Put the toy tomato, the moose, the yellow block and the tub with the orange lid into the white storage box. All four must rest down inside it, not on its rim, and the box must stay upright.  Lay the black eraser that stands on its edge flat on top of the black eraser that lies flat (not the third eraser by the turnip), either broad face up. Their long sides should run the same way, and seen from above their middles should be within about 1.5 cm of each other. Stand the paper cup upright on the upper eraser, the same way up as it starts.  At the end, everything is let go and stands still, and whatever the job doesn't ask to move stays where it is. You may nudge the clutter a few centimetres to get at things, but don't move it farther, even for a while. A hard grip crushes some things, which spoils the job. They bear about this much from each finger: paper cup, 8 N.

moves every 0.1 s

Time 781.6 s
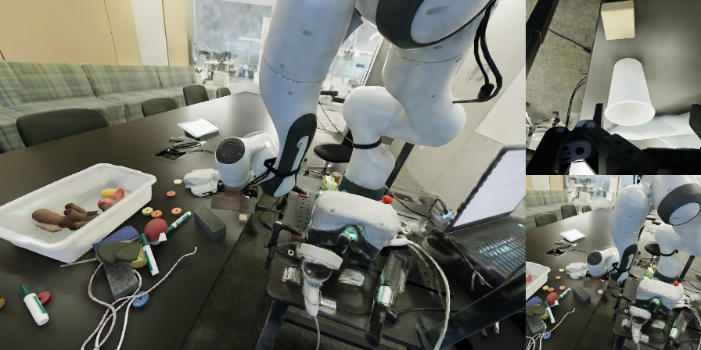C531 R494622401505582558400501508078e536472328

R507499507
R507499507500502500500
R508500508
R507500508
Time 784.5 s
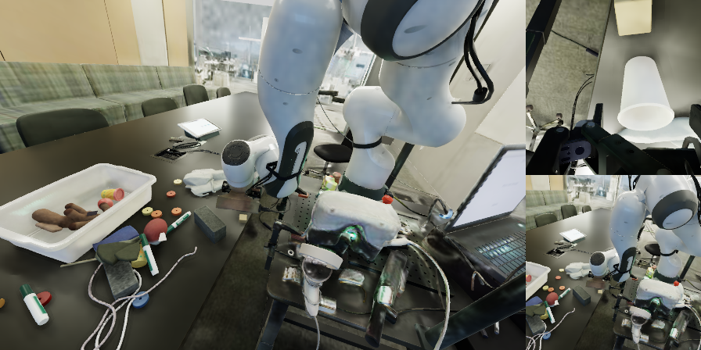C531 R498625404506582557401500510078e533475328

R498526506
R498525505
R498522505
R498520504
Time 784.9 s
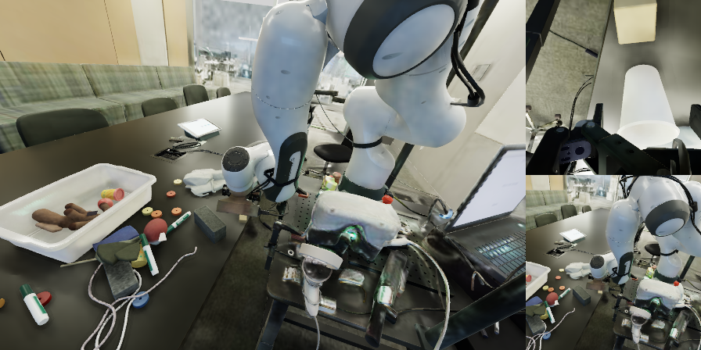C531 R497630406506582558400501509078e529481327

R499519503
R499519502
R499519502
R500517501
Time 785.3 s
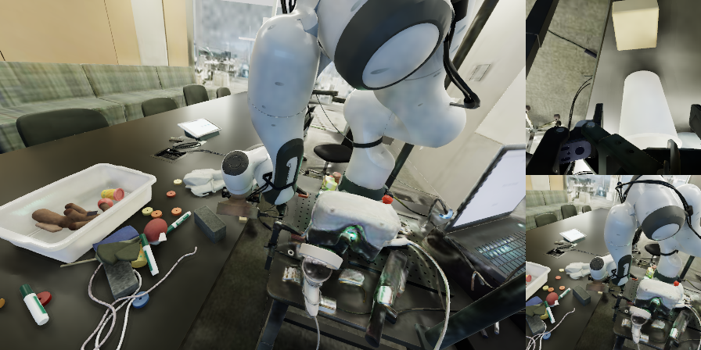C531 R497633406506581558400501509078e528484327

R500515501
R500512500
R500510500
R500509499
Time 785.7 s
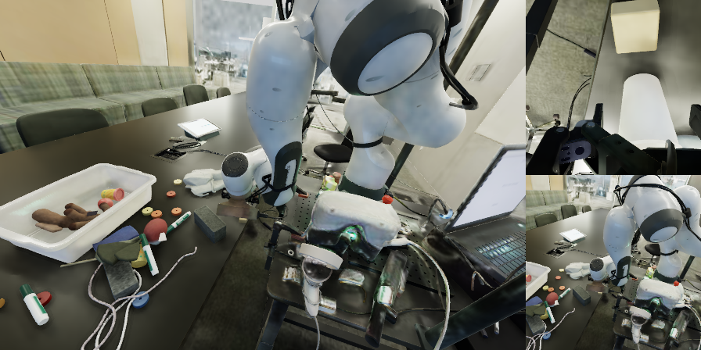C531 R497634407506581558400501509078e527485327

R501509499
R501509499
R501509499
R501509499
R501509499
R501508500
R500506500
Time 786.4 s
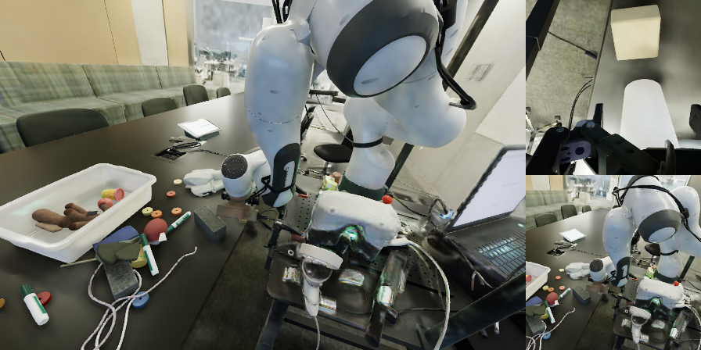C531 R497636406506582557400501510078e526486327

R500503500
hold
hold
hold
hold
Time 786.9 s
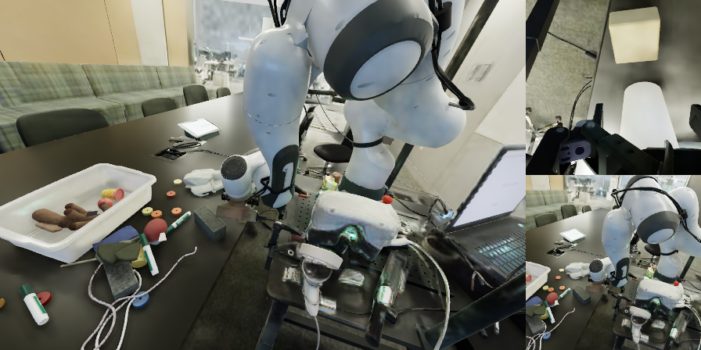C531 R497637407506581558401501510078e525487328

R500499499500501501473
R500499499500501500473
R501499500500500500476
R501499500500500500486
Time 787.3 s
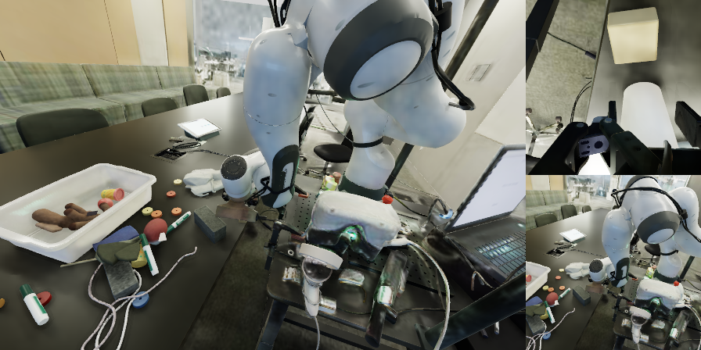C531 R497637406506582558401500511053e525487328

hold
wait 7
R501492501
R501485501
R501478502
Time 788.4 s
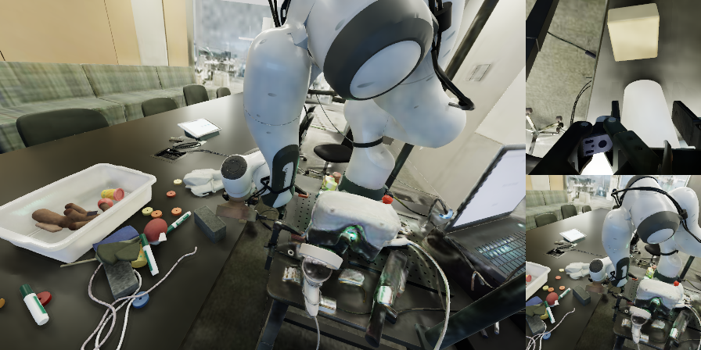C531 R497636407506581558401500511051e526486328

R501471500
R501458497
R502448495499497498500
R504450493499489497500
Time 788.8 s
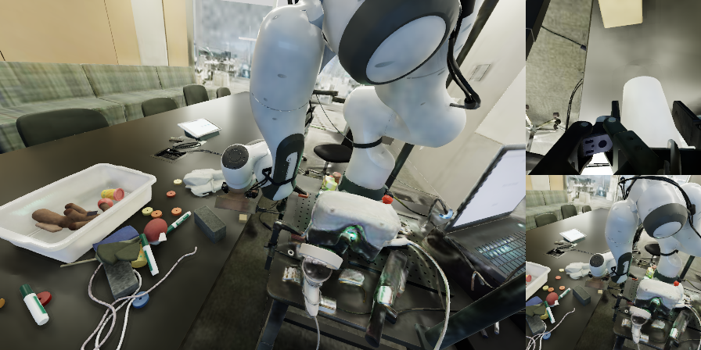C531 R495627409503581559400497509051e530481327

R507457491498482497500
R509465491498476496500
R508471493498473497500
R506475494499472497500
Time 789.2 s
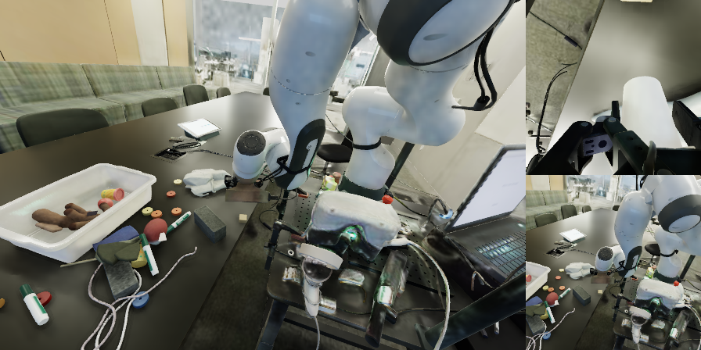C531 R496617407492581557401499488051e538475323

R503478494500472498500
R499481494501471498500
R496483495502471498500
R493486494503470498500
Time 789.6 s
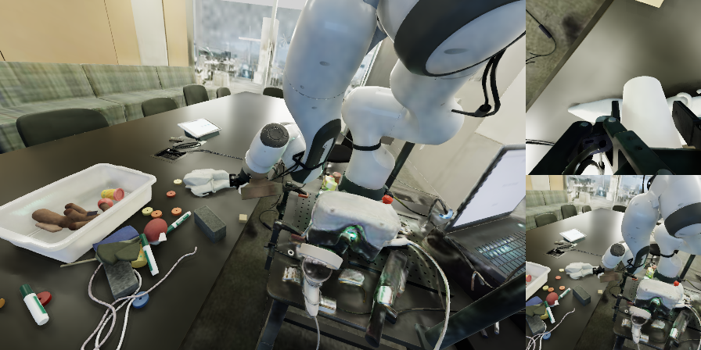C531 R496613404477583552407498462051e541476319

R490487493503470498500
R488490491503470499500
R487491490503470499500
R486494489504474496500
